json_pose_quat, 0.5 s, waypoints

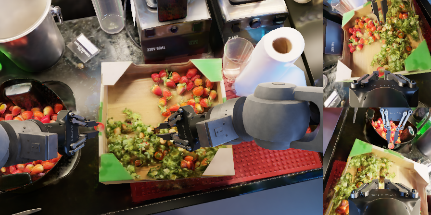R 407 -43 120, 29 57 -77, 94 -1 35, 13. L 456 93 106, 24 -51 -82, -88 25 -41, 14. Camera 229 -10 755, 35 -8 -94, -25 -97 -1
{"right": {"position": [0.407, -0.043, 0.120], "rotation": [0.086, -0.628, -0.699, -0.330], "gripper": 0.013}, "left": {"position": [0.456, 0.093, 0.106], "rotation": [0.047, 0.539, -0.788, 0.292], "gripper": 0.014}}

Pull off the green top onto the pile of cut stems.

{"right": {"position": [0.397, -0.034, 0.053], "rotation": [0.091, -0.629, -0.700, -0.327], "gripper": 0.009}, "left": {"position": [0.519, 0.219, 0.062], "rotation": [-0.030, 0.563, -0.804, 0.188], "gripper": 0.011}}
